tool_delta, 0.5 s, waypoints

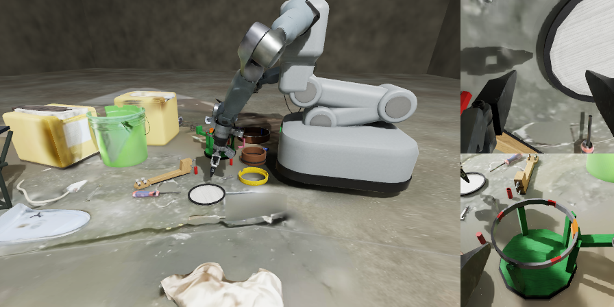R 6 331 1489, -59 50 -63, -73 0 68, 101. L -86 524 979, -25 97 0, -2 0 -100, 58. Camera 603, 0 40 92, 100 0 0

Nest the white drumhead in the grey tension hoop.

R500500500 L489499563496499483472
